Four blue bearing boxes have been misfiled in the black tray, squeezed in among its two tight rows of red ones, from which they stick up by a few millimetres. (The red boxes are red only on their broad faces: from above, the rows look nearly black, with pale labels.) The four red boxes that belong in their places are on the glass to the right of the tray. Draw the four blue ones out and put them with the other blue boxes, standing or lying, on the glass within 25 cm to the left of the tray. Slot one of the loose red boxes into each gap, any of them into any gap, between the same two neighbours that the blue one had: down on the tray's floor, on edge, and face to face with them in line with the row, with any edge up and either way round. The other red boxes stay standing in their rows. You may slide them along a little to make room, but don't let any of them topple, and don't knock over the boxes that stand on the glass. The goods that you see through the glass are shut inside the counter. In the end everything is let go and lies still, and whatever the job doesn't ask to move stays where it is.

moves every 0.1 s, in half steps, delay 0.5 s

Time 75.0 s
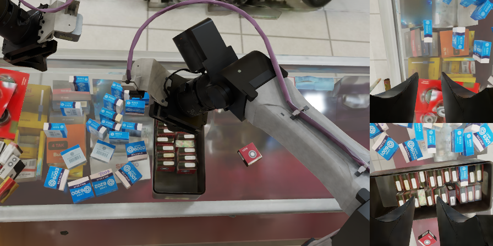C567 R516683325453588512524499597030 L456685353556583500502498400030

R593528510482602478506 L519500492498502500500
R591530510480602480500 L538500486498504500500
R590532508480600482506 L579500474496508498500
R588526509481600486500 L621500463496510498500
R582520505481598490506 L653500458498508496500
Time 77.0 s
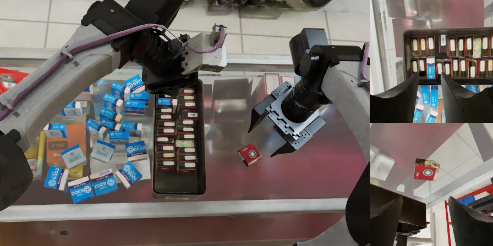C567 R563698321490599490558497419063 L520685343564577501502501400030

R511510487496504496500 L503540492493500505500
R513508489496504496500 L503540492493500505500
R513508489496504496500 L503540492493500505500
R511508489496504496500 L503540492493500505500
R511508489496504496500 L503540492493500505500
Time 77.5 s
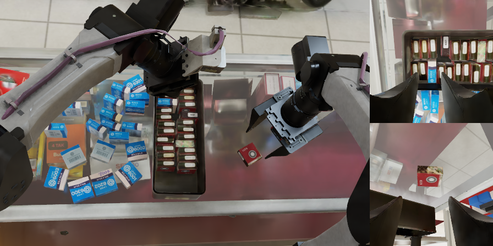C567 R563700322489599493555500416063 L520687344565576502502501400030

R513508489496504496500 L501536494493500505500
R513508489496502496500 L498532496493500505500
R511508489496502496500 L500526496496500504500
R511508489496502496500 L500520496
R513508489496502496500 L500516498
R513508489496504496500 L500512498
R513508489496502496500 L500510498
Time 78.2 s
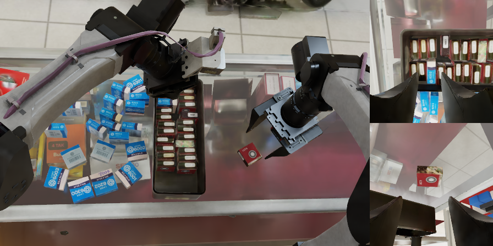C567 R563700322489599493554500416063 L520689344564577501503500400030

R511508489496502496500 L500512498
R513508489496502496500 L500512498
R513508489496502496500 L500512498
R513508489496502496500 L500510498
R511508489496502496500 L502510498
R511508489496502496500 L502508498
R511508489 L502508498
R511508489 L502510498
R509508489 L502508498
R510522479492504497500 L497530494495500506500
R511536469490504497500 L491550487491500507500
R511552469488506497500 L492564485491500507500
R511560473488506497500 L493568489493500505500
R510562481492506497500 L499558494
R512560485492506497500 L500552496
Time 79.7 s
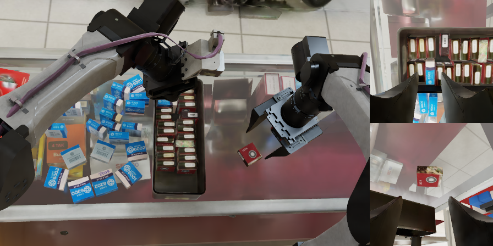C567 R563701322489599492554499416063 L520691343564577501503499400030

R511546491496506498500 L498544496
R511538495498506496500 L497538494
R511526495498504496493 L493536489496500504500
R511522495498504496493 L489536487493500507500
R513522493496504496460 L489534487493500507470
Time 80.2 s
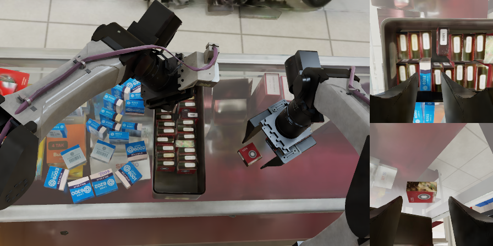C567 R563711319489599490554497416063 L519701342562578499503496400030

R513522493497504494460 L491532489493500507470
R511522493497504494460 L491530493495500508486
R513522493497504494462 L492526495497500508486
R513490513507504495462 L496502498499500506486
R513456532515504494462 L498476500502500504490
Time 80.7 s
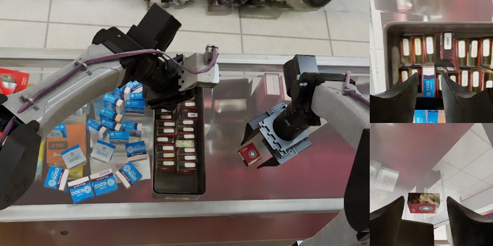C567 R563713320488599491553499415041 L520701343565576500502498400015

R511432533517504494490 L500462500
R512410536519504494490 L506450503506500499490
R505414527518494486490 L509440507508500497490
R499426524519486476490 L511428507509500495490
R501450526522478462490 L513410511511500495490
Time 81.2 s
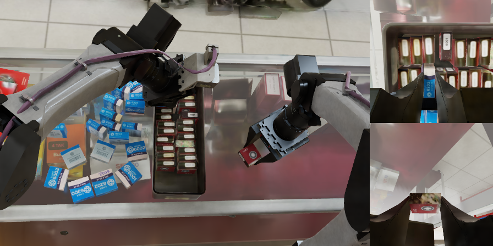C567 R563713320488599492553500415039 L520701342563577499503496400015

R507466529527472453490 L513400513511500493490
R522476537534472445490 L516390518513500491490
R531480546542470442490 L520386520513500489490
R539482548549470441490 L467418505504486500490
R547490535545470438490 L413458485491474511490
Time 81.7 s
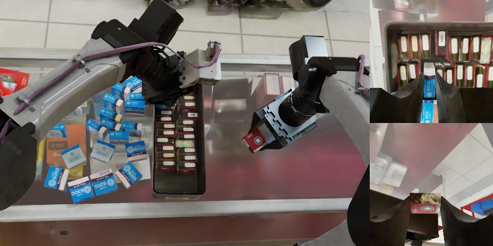C567 R561699325494600501559504419039 L519695342562578499503496400015

R551500528541472438490 L377488481489458513490
R556502526543472438490 L367476506497444506490
R556504524543472440490 L372462527510434499490
R558504522543472440490 L378464533510430497490
R556512522540472444490 L380476531508428499490
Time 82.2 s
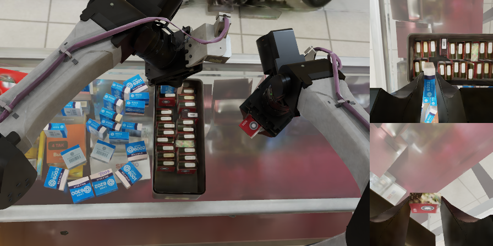C567 R561698334519593530575506434039 L517681341562579500506496400015

R556524518536472446490 L378484531506428499490
R555534516532472449490 L374488531506428501490
R552544518527470451490 L372484531508426501490
R544544521523474454490 L372482531508426499490
R532542522520474460490 L372480529508426499490
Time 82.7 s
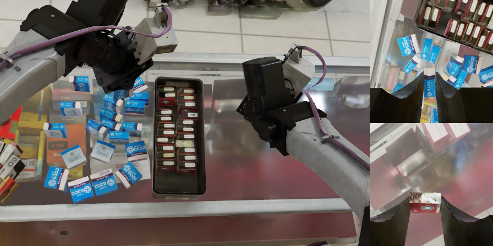C567 R565701345531567568588508453039 L493683345555580524544496410015

R512518521519478472490 L385492524506432501490
R502506516516482480490 L400504517506440503490
R501506506509490487490 L433520509504456502490
R506512499505498490490 L455528503504470502490
R513514493501502494490 L475522505506482501490
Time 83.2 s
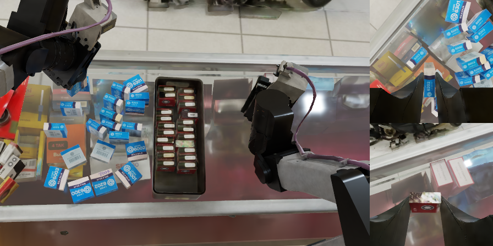C567 R570703356526530592596504472039 L468687351538580546579498439015

R513506493500504496490 L483520506506488501490
R513502491 L493512511508494501490
R513504491 L499510512508498499490
R513504491 L497506510506498501490
R511504491 L496504504
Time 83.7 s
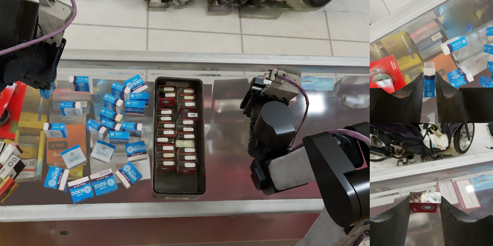C567 R568702360520517596598501480039 L457695353525581554592498461015

R511504491 L494502501
R513504491 L496502502
R513504491 L496502504
R513504491 L496502504
R511504491 L496500504
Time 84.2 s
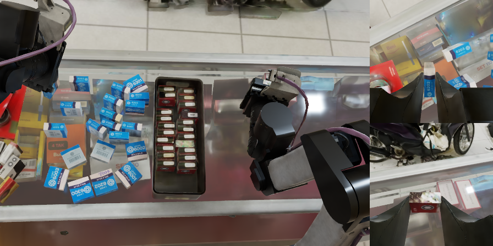C567 R568702360520517597598501480039 L457697355525578558592498462015

R511504491 L496500504
R513504491 L496500504
R513504491 L496500504
R513504491 L496500504
R513504491 L496500504
R511504491 L496500502
R511504491
R513504491
R513504491
R513522489496504496490 L498508500
R513540487492504495490 L498516496498500500490
R514552485489504493490 L497528492
R514548485490504495490 L497538490494500501490
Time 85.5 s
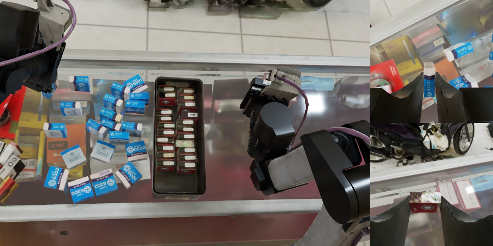C567 R568702360520517597598501480039 L457697355524578558593499462015

R513520491498504496524 L499534494
R513512491500504498524 L500526498498500500490
R513510491498504498521 L502510504502500498517
R513508491 L500506502502500498517
R510476501504504498500 L500506500500500500514
R507440511514504501500 L498506496
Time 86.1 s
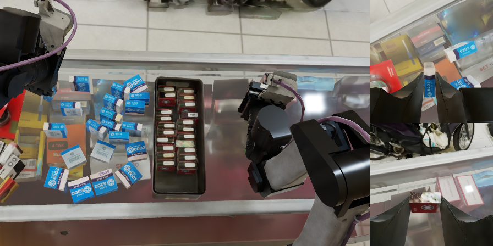C567 R569707360520517597598500480040 L456702354524579557593499463015

R505382513522504504500 L501478506502500498500
R504336515529504507500 L504450517508500497500
R529342515520498502500 L506416521513500495500
R551374513506492499500 L509380529519500494500
R550430517485472492495 L510372535513500495500
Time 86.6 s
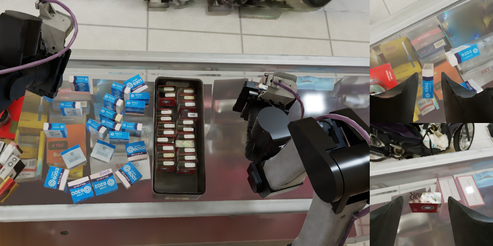C567 R568705360520516597598501480062 L457702356524577559593499463031

R527458525475452491495 L512374537508500499500
R491474531469428491494 L508404523500500502500
R467482531467414490500 L500446500489500505500
R453476529469404489500 L496486485483500506500
R449474527473402485500 L496502483485500504500
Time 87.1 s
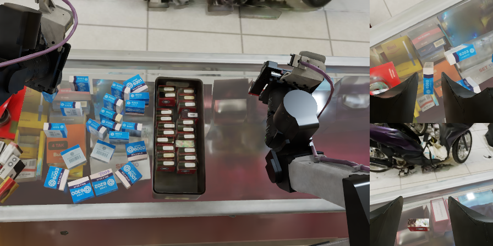C567 R577685361516520597599501483059 L457693357524578557593499463031

R451480523478400482494 L499496494494500501500
R456482519482402478494 L502486504
R462482518489404475494 L503482508
R466484518493404471500 L503482506
R474490515498406464495 L503482506
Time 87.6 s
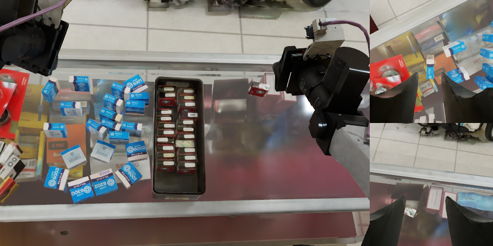C567 R575687364477550583597501526055 L456686355521584550593499463031

R482500514502408458500 L503484506
R484516496502412462500 L503484506
R492532481500418464500 L503484506
R507540477501438472500 L505484507
R516540480502454478500 L505484507
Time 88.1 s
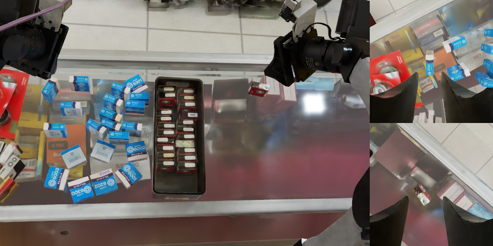C567 R569687362446574541567508574046 L456687355521584549593499463031

R515526496507474487500 L503486506
R510518503509486495500 L502488504
R506516501504492496500 L504488504
R505516494 L504488504
R505512492 L504488504
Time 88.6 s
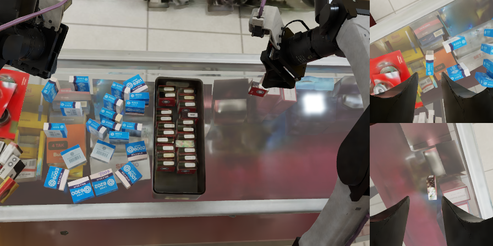C567 R567693357448585511527504596044 L456686355521584550593499463031

R505512492 L504490504
R505510494 L504490504
R505510492 L504490504
R505510492 L504490504
R505510492 L504490504
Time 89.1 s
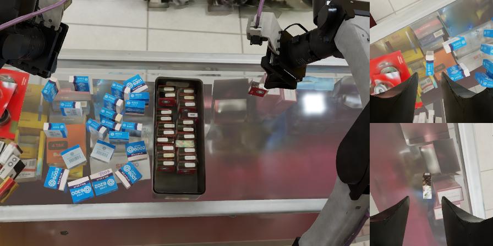C567 R568694358449585511523501597044 L456686355521584550593499463031

R505510492 L502492504
R505510492 L502494502
R504508496
R502504498
hold
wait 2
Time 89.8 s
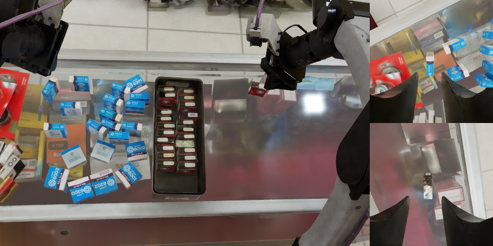C567 R568695357449585511523502597044 L456685356521584550593499463031

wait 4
R500514500496500502500
R498528500494500501500
R498544498494498501500
R496556496492498501500
R497556494492498501500
R498550496
R498540500
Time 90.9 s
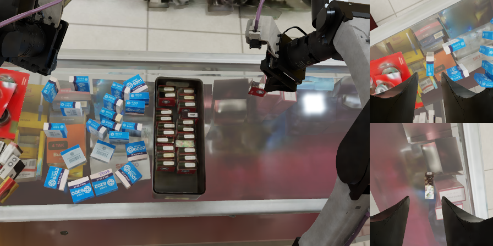C567 R568695357449586510522501597044 L456685356521584550593499463031

R498532502498498502500
R498522504500500500488
R498516502500500500488
R498510500498500502461
R498508498498500502468
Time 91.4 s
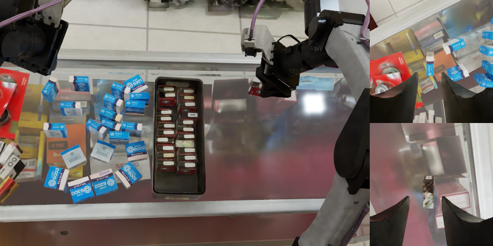C567 R568704357449586509522503598044 L456685356521584550593499463031

R498508498498500502486
R498508498496500502486
R498508498496500502486
R498508498
R498508498
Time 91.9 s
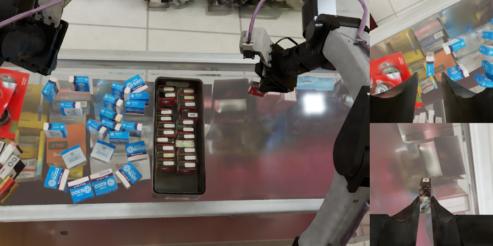C567 R568706358449586510521501598014 L456685356521584550593499463031

R499474512504500500490
R499442526512500501490
R499410532516500500490
R500386536518500500490
R499374528516500500490
R499368524518500500490
R458386496512494501490
R419404469506486501490
R375432450500480502490
R355450446500480502490
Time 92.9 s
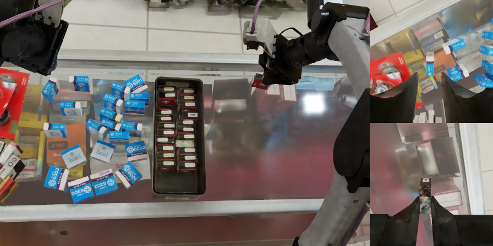C567 R568696360449586511521500598014 L456685356521584550593499463031

R355462448500484502490
R359474447498490502490
R360484453498492502490
R362490451494494499490
R388500456492498499490
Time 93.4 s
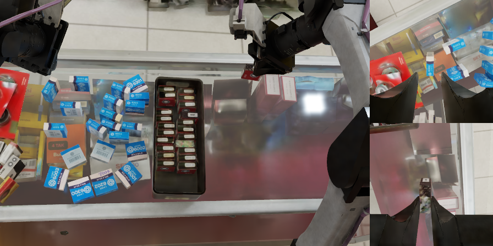C567 R548682353448586504507499600014 L456685356521584550593499463031

R413512467492504497490
R451528485492510497490
R479544492488512495490
R493552493488510495490
R490552495492508497490
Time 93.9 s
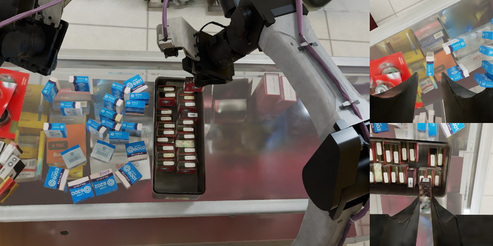C567 R521681344448586497494500600014 L456685356521584550593499463031

R486542501496506500490
R481534504498504500490
R484522502
R490516497
R494512495494504497490
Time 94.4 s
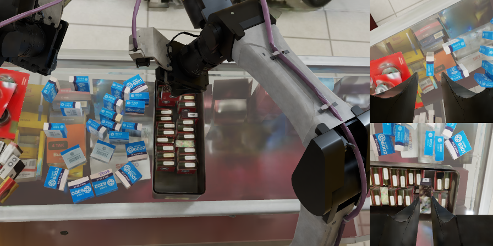C567 R515687343449586498498501600014 L456685356521584550593499463031

R494512495
R494510495
R492510495
R492510495
R492510495
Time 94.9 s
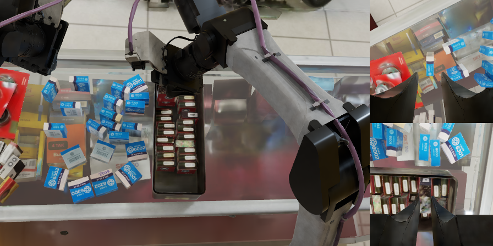C567 R514690344448586500499500600014 L456685356521584550593499463031

R492510495
R492510495
R494508497
R496504500
hold
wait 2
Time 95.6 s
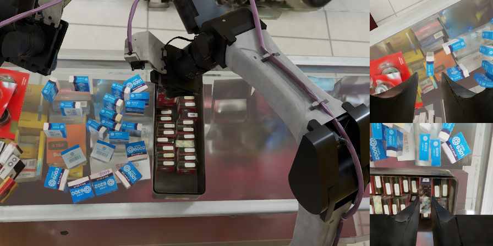C567 R513691344449586499500501600014 L456685356521584550593499463031

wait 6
R498502504
R497508506
R498518504496500498490
R498528502494500497490
R500528496494500499490
R505520492
R505518490
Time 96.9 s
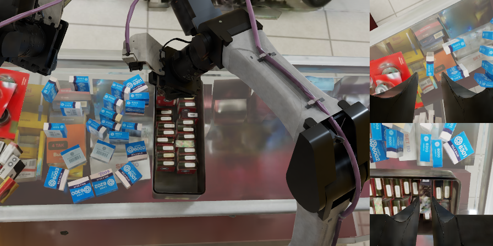C567 R513693344450587499501502600015 L456685356521584550593499463031

R507518491500498504490
R505512494
R504506496501498506490
R502500500503498506490
R502496502503498506490
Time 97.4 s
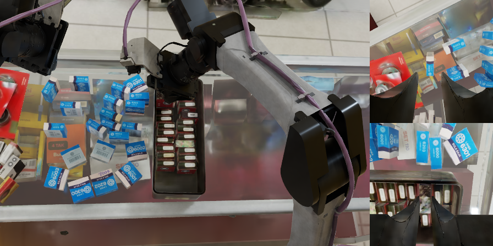C567 R514699344452587497501504600015 L456685356521584550593499463031

R502494500503498506514
R502494500502498504509
R502494500502498504507
R507494495
R507494495
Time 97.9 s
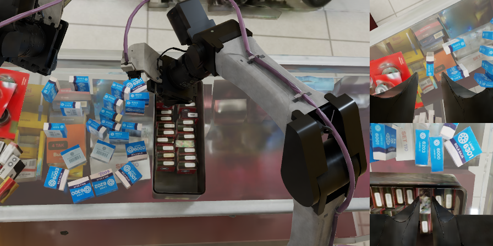C567 R513701344451587498501503600015 L456685356521584550593499463031

R507494495
R507494495
R507494495
R509496495
R503466506506498505500
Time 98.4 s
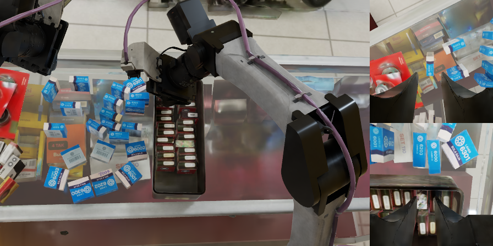C567 R513701345450586499501501600024 L456685356521584550593499463031

R496440516509500507500
R491406523513500507500
R486374535521500512500
R520372518517504510505
R561384492512506505505
R598408472506506505511
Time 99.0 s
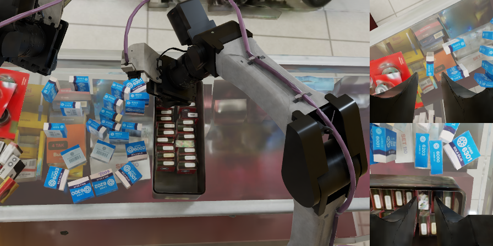C567 R513701343450586497500503600024 L456685356521584550593499463031

R614428466506506505508
R617452456502502502512
R607464457502498502508
R580478464502492500506
R558488468500488498500
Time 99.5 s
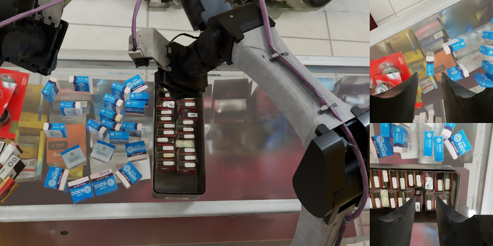C567 R519682342448585501502500600031 L456685356521584550593499463031

R530494479502488498500
R517496492502492498500
R510494497
R510494499
R510492499
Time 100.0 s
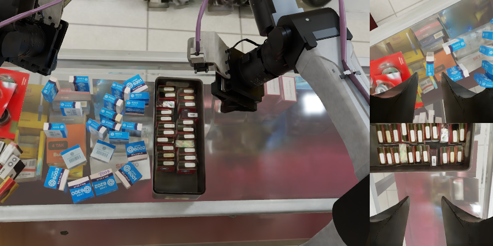C567 R539675333448585499503503600044 L456685356521584550593499463031

R510492499
R510494499
R510492499
R510492499
R508494499
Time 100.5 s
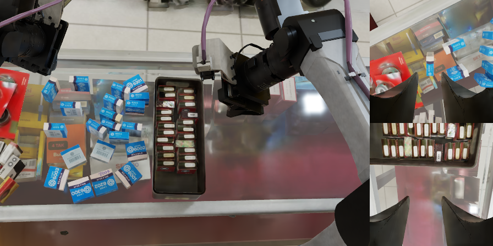C567 R540676332448586498499502600044 L456685356521584550593499463031

R508494499
R510494499
R510494497
R510492497
R510492497
R508492499
R510492499
R510492499
R510492499
R510492499
R508492499
R506492501
R504494500
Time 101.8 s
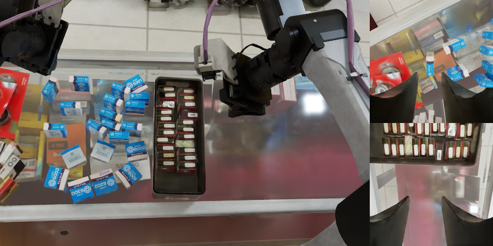C567 R541676332449586498499502600044 L456685356521584550593499463031

done
